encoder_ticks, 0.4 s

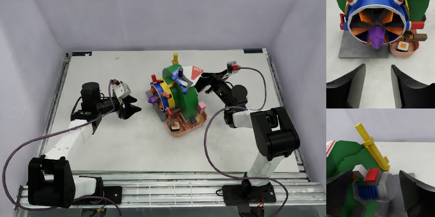R joints 11 102 42 73 -25 35, 442 -122 209, 79 59 19, 60 -65 -48, 80. L joints -6 73 45 0 55 24, 320 140 189, 42 -87 -27, -90 -44 0, 43. Camera -165 18 971, 51 2 -86, -1 -100 -2
2171,3207,2521,2875,1765,2446,80,1976,2881,2559,2052,2674,2319,43

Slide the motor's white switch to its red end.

2153,3230,2550,2860,1770,2446,80,1976,2881,2559,2052,2674,2319,43
